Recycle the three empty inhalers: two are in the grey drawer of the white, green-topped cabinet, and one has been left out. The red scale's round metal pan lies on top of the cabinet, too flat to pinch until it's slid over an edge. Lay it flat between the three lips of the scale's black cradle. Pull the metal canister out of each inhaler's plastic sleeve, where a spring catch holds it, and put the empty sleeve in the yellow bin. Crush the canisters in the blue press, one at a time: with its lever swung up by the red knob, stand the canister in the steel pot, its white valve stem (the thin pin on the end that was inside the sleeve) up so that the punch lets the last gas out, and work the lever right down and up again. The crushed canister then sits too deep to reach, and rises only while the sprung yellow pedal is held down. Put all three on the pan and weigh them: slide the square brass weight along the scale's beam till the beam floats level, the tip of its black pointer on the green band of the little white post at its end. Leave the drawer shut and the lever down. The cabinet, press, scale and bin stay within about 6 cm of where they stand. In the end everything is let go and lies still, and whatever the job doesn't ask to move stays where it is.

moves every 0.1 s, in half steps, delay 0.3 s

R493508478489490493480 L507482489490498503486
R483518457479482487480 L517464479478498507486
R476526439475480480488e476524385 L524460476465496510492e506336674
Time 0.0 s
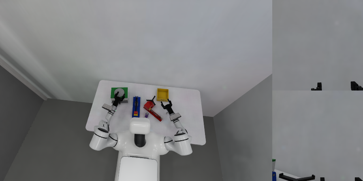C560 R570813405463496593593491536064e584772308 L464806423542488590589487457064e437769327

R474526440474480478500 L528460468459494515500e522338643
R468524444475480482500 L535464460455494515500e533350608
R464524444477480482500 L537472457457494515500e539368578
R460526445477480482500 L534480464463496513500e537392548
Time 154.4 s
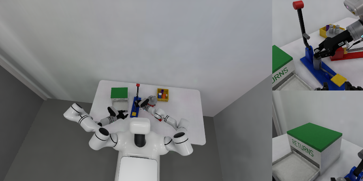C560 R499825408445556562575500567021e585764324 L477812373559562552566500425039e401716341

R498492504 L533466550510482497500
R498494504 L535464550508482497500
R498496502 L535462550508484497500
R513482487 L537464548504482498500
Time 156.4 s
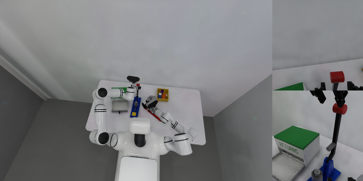C560 R520811399458560568585500552035e597766309 L502778425512577562598502479049e446690356

L503524514
L503520508
L502516506
L501516508
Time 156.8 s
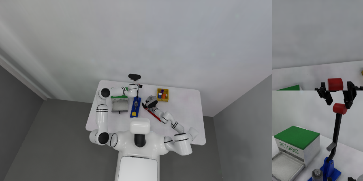C560 R519811399458560568585500552035e597766309 L504780429512578561598500480049e450693358

L503516508
L503516508
L502514506
L500510502
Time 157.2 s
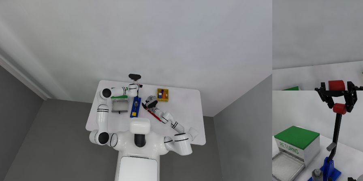C560 R519811399458560568585500552035e597766309 L505783431512578561598500480049e451696358

L500508498
L500504498
L500504498
L500504498
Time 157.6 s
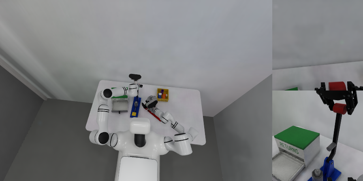C560 R519811399458560568585500552035e597766309 L505784432512578561598500480049e452697359

L500504498
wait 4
L500500500500498500477
L500500500500498500477
L500500502500500500486
L500498502500500500495
L500498502500500500495
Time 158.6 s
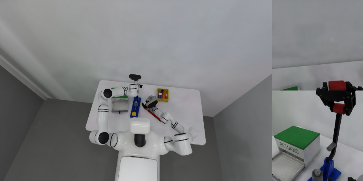C560 R519811399458560568585500552035e597766309 L505785432512579561598500481032e452698359

L500498502500500500495
L494494472494500500505
L488490443490500503500
L488490437490500503500
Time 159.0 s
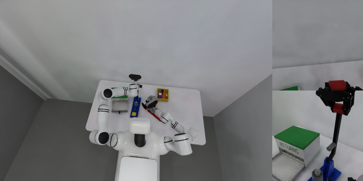C560 R519811399458560568585500552035e597766309 L505785432512579560598500481032e452697359

L488496437490500503500
L487500433488500501500
L488502437488500501500
L488510439490500501500
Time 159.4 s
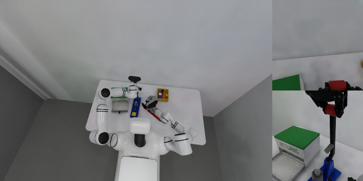C560 R519811399458560568585500552035e597766309 L503784422510582556598500481032e449693358

L490516437490500503500
L490516443490500503500
L490524443488500503500
L490530441488500501500
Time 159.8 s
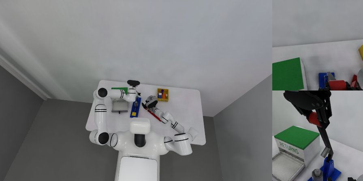C560 R519811399458560568585500552035e597766309 L500787408509587549598500481032e446690357

L490532443488500501500
L490540445488500503500
L490550445486500503500
L490552447486500503500
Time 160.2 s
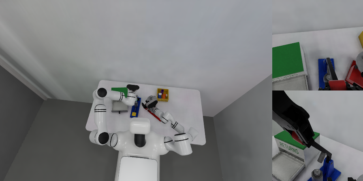C560 R519811399458560568585500552035e597766309 L498792397508590542598500481032e446691357

L493556456488500501490
L493562460488500501490
L497540478492502501490
L499534486494500500490
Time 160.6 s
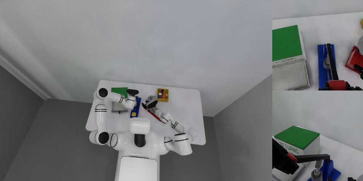C560 R519811399458560568585500552035e597766309 L496801387506594534598500482032e446694358

L499548482492500501490
L497562480490500501490
L499562484490500501490
L499548492494500500490
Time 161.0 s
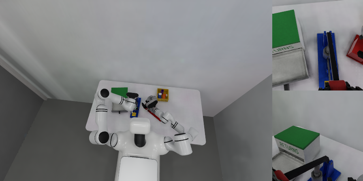C560 R519811399458560568585500552035e597766309 L495810381505596528598500481032e447700359

L502532496496500500490
L502522500
L502518502498500500490
L502516502
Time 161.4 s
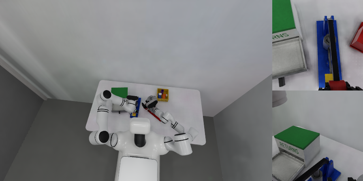C560 R519811399458560568585500552035e597766309 L494821377504598522598500481032e449707361

L502516502498500500490
L502510504
L502504504
L503480510504500498506
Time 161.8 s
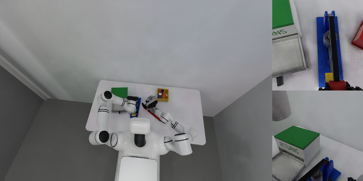C560 R519811399458560568585500552035e597766309 L494824377503598520598500481032e449709361

L503456514508500497500
L506432524512500497500
L506424530514500497500
L509414541518500497500
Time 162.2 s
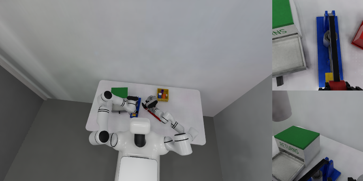C560 R519811399458560568585500552035e597766309 L494822377504598521598500481032e449708361

L511408551520500495500
L512410565520500495500
L515416571518500497500
L516428581518500497500
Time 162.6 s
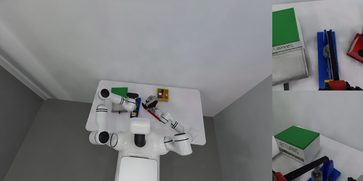C560 R519811399458560568585500552035e597766309 L496805384506595532598500481032e447698359

L518436587520500495500
L516454581518500495500
L515466575514500497500
L512476563510500497500
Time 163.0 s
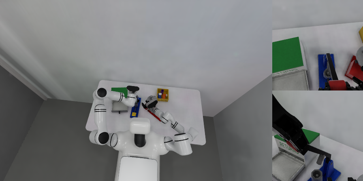C560 R519811399458560568585500552035e597766309 L498792397508591542598500481032e445692357

L512486563512500497500
L514490565512500497500
L512492561510500497500
L508496536506500500500
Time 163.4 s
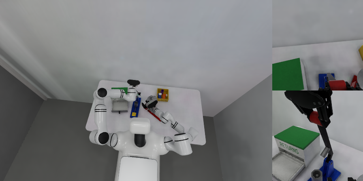C560 R519811399458560568585500552035e597766309 L501786412510586550598500481032e446692357

L508500530506500500500
L506502534506500500500
L506502532506500498500
L506502524
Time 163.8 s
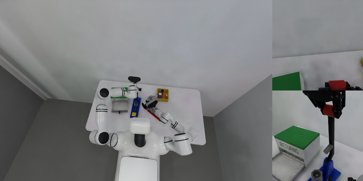C560 R519811399458560568585500552035e597766309 L503784423510582556598500481032e448695358

L505502520504500500500
L505502518
L503502516
L503500514502500498500
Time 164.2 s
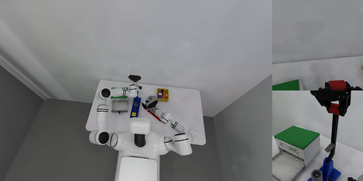C560 R519811399458560568585500552035e597766309 L504785428511581558598500481032e450697359

L503500516
L503500514504500498500
L503500508
L502498504
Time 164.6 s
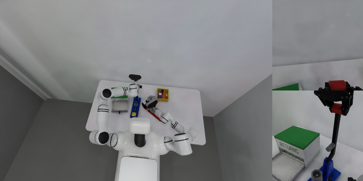C560 R519811399458560568585500552035e597766309 L505785431511580559598500481032e451699359

L502498502500500500514
L502498502500500500514
L502500500500500500510
hold
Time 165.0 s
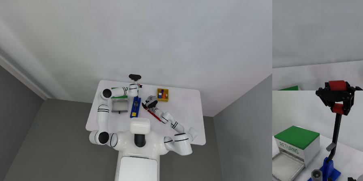C560 R519811399458560568585500552035e597766309 L505785432511579560598500481033e451699359

hold
hold
hold
hold
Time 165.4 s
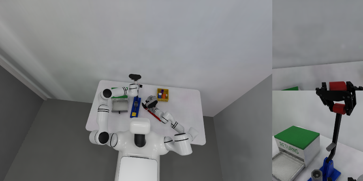C560 R519811399458560568585500552035e597766309 L505785432511579561598500481045e450698359

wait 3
L494486474500504500500
L488472447500506500500
L484466447500506500500
L483492453502512500500
L481522449502516500500
L476540441500516502500
L483524463500510502500
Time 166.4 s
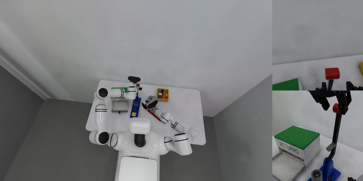C560 R519811399458560568585500552035e597766309 L504781421516579560597499475045e445694358

L490528467500514502460
L489540459500518500460
L482554445498520500468
L486534467498512500488
